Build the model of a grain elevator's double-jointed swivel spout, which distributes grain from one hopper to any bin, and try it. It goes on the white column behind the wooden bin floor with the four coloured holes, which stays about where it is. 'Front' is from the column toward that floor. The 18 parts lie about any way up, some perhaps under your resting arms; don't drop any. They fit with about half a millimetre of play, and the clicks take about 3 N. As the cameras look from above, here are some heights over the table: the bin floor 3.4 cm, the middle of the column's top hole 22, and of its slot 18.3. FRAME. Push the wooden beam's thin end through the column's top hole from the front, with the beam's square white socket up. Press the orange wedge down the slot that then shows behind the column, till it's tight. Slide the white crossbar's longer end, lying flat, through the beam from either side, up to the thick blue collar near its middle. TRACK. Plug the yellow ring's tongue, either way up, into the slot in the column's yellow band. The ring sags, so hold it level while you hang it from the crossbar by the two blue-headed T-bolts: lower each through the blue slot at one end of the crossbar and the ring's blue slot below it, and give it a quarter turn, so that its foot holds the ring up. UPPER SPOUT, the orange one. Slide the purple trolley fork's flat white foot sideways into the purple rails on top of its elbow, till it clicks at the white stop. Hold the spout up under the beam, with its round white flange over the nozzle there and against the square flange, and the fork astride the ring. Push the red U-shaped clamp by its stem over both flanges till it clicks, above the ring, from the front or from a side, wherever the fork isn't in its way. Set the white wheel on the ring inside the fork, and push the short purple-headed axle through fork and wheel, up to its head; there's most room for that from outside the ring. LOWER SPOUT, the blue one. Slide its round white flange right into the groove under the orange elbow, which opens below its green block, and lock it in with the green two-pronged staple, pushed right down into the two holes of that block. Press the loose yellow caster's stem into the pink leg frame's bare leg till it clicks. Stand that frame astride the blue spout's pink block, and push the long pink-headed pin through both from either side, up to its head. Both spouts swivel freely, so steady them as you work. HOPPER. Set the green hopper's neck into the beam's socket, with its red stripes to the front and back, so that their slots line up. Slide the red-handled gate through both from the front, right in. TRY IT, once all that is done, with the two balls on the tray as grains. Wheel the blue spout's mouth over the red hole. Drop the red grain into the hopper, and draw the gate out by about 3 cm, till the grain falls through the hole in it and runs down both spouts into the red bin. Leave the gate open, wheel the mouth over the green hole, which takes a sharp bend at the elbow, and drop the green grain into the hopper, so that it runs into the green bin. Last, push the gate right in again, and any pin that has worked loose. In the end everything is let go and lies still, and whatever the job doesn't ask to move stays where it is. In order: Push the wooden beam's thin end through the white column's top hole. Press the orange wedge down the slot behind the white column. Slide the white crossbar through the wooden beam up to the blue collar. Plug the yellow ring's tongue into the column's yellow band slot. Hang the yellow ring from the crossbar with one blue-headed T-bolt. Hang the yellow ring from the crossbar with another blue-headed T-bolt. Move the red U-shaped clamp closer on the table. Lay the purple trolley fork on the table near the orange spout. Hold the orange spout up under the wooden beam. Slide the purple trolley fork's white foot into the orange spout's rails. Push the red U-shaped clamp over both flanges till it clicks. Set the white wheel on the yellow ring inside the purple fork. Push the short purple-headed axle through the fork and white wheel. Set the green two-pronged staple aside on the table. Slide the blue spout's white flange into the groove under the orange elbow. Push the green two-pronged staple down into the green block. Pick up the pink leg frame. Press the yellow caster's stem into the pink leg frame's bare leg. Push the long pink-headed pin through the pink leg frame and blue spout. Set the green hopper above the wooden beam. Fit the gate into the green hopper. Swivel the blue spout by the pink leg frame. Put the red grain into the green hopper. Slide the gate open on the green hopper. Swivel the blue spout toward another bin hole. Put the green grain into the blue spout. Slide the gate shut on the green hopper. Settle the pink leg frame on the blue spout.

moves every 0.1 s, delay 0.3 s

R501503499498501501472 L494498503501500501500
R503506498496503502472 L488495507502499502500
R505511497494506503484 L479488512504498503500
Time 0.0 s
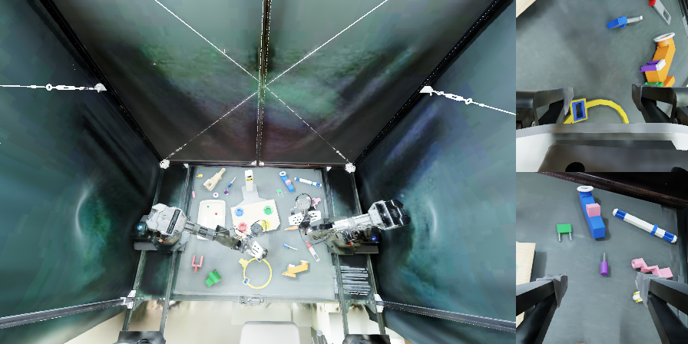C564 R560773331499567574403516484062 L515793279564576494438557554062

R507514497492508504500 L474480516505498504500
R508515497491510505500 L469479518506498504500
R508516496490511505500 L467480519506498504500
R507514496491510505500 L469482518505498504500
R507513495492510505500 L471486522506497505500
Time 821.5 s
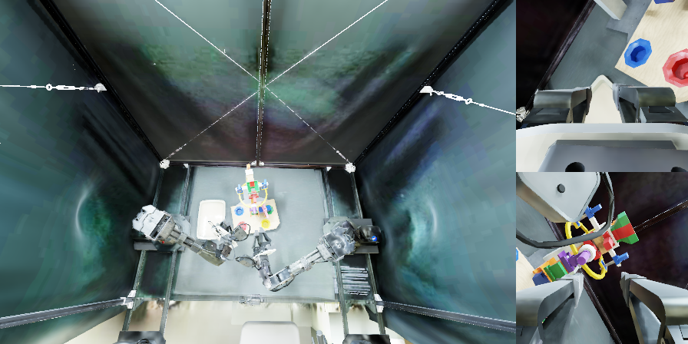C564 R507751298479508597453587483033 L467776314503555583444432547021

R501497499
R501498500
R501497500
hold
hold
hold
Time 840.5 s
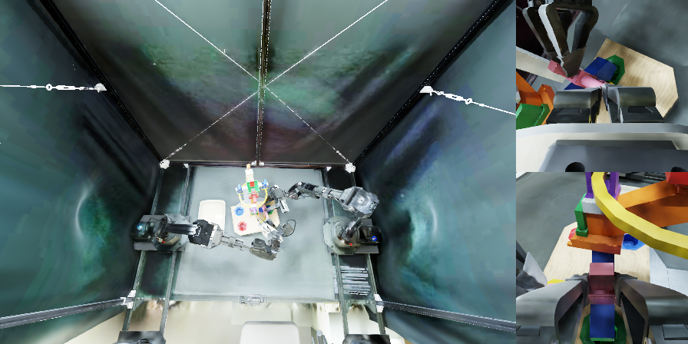C564 R516784333419551470535499406019 L521788320502556583440434545000

L505509483499504502500
L505509483499504501500
L505510483499504501500
L504509483499504501500
L503508484500504501500
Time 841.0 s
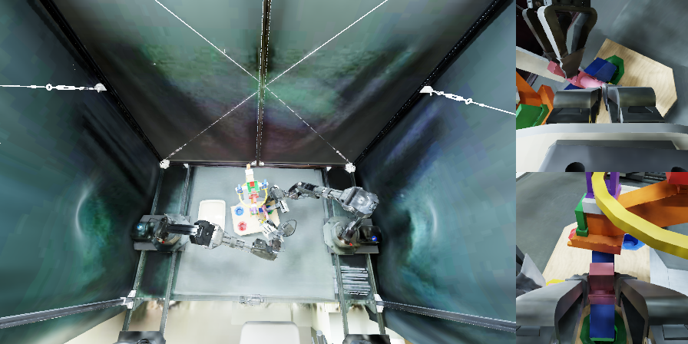C564 R516784333420551470535499406019 L522788320500555583440434544000

L502504489
L502503494
hold
hold
hold
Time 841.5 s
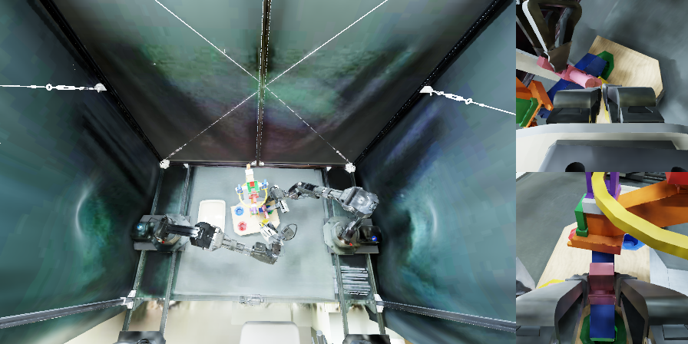C564 R516784333419551470535499406019 L522790316503556583442433547000

hold
hold
hold
R500500500500500500514
R500500500500500500514
R499499500500500500511
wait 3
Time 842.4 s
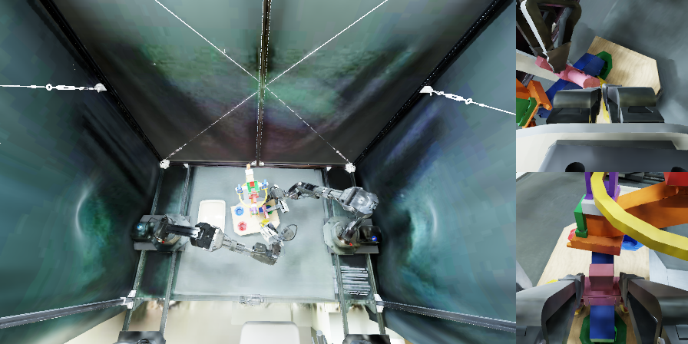C564 R516784333419551470534499406031 L523790315503556583442433547000

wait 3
R506497502 L502500495500500500529
R511493505 L504500490500500500529
R520491513 L505500481500500500520
R528493520 L506500472
R530499525 L504499465
R526504524 L501499465
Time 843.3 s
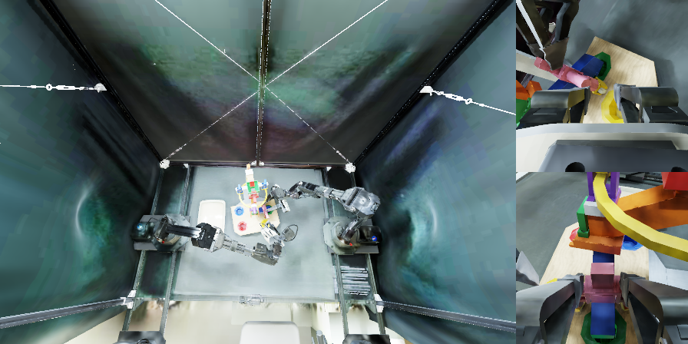C564 R518782334420551470535499406031 L524790315502555583441433546026

R521506521500499500500 L499499470500501501500
R517507516 L499499476
R512507512 L499499483
R509505512 L498499488
R507504510 L498500488
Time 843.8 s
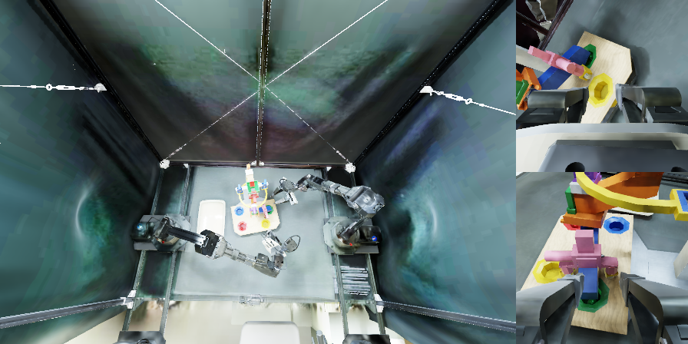C564 R529782344419551470535499406031 L525790301503555583443432546028

R506503511 L498500488
R505503510 L498500489
R505503509 L498500490
R504503508 L499500490
R504503509 L499500491
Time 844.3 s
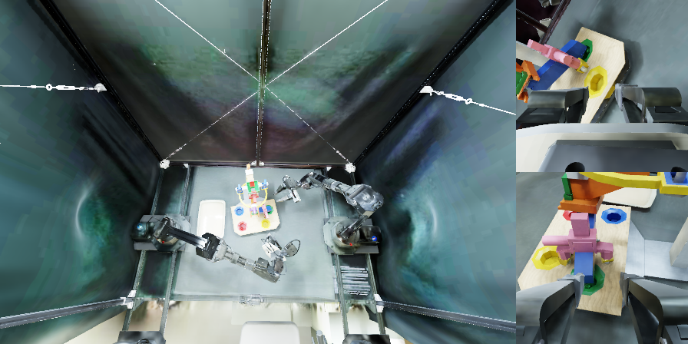C564 R532783347420551469535499406031 L524790298502555584442432546028

R504503508 L499500491
R502502507 L499499492
R501502505 L499499495
R500501504 L499499497
R500502504 L499499497
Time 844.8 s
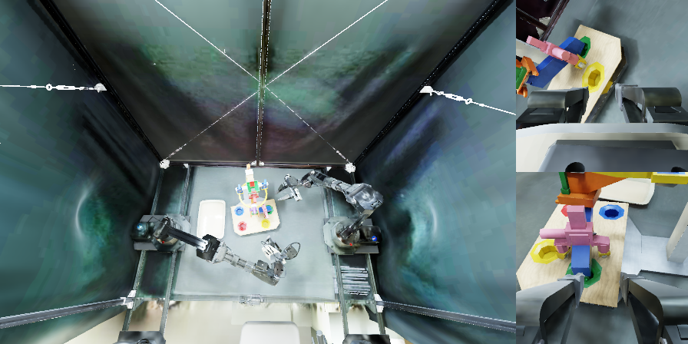C564 R534784349420551469535499406031 L524791295502555583442432546028

R500502504 L499499497
R500501504 L499499497
R500501503 L499499498
hold
hold
hold
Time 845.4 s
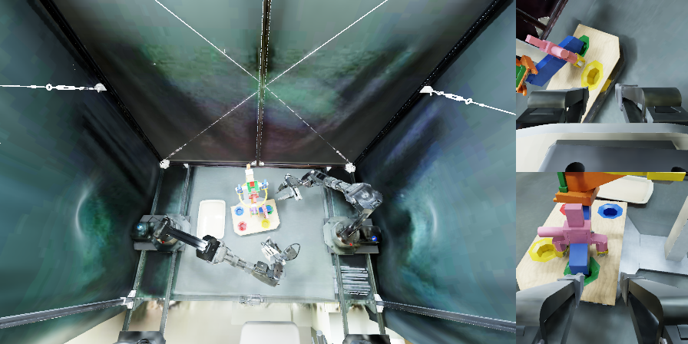C564 R534784350420551469535499406031 L524791294503555583443432547028

hold
L501498500
L501498500
L501497500
L501498500
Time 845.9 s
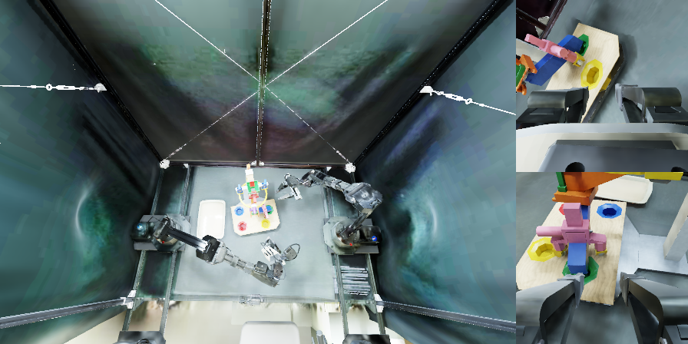C564 R534784350419551469535499406031 L524791294502555583443432547028

hold
L501498500
L501498500
L501498499
hold
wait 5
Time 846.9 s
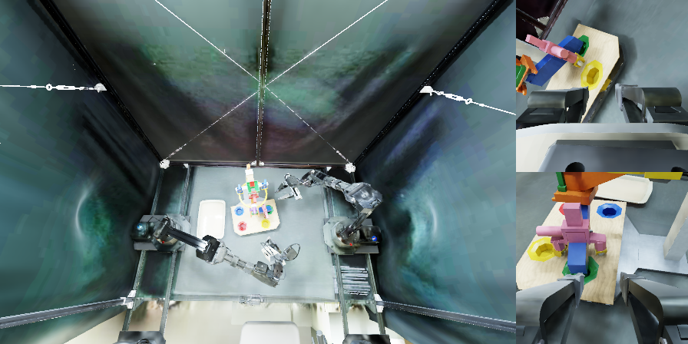C564 R534784350419551469535499406031 L524790294503555583443433547028

hold
hold
hold
hold
hold
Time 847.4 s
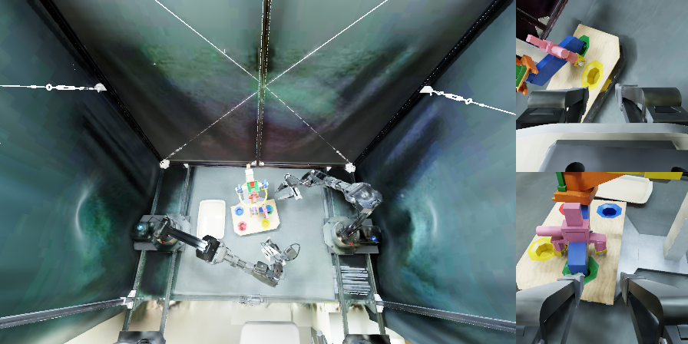C564 R534784350419551469535499406031 L524790294503555583443433547028

hold
hold
hold
hold
hold
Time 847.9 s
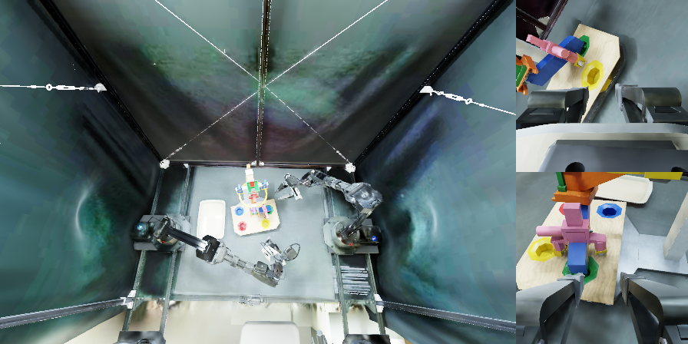C564 R534784350419551469535499406031 L524790294503555583443433547028

done
